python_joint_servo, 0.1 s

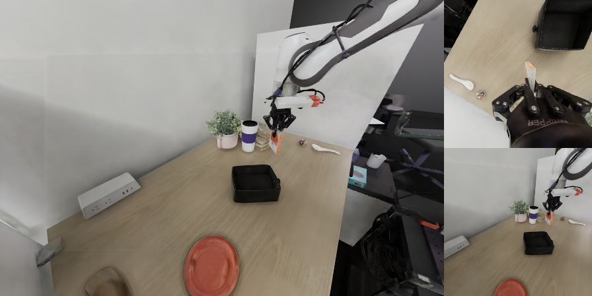R joints -8 28 2 -98 -2 126 42, 666 -68 166, 0 0 -100, 74 67 0, 14. Camera 485 521 463, 55 -65 -53, -78 -63 -4
arm.servo_j([-0.137, 0.480, 0.041, -1.710, -0.034, 2.197, 0.738])
arm.gripper.move(0.014)

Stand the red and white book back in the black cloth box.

arm.servo_j([-0.140, 0.461, 0.043, -1.732, -0.028, 2.199, 0.735])
arm.gripper.move(0.000)
